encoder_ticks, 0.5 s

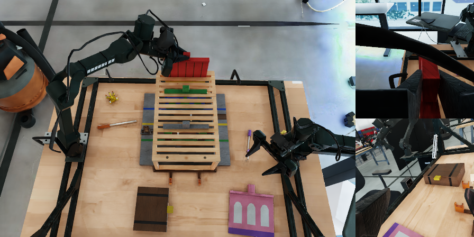R joints -4 3 10 -15 -38 13, -89 -256 216, -54 84 -10, 82 49 -29, 80. L joints 45 110 95 -10 41 16, 295 -8 309, 1 -95 -31, -100 -1 0, 14. Camera -297 12 1047, 41 1 -91, 2 -100 0
2001,2085,2160,1878,1617,2192,80,2565,3297,3134,1932,2510,2232,14

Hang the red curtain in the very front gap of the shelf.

2001,2085,2160,1878,1617,2192,80,2565,3299,3217,1853,2508,2232,0
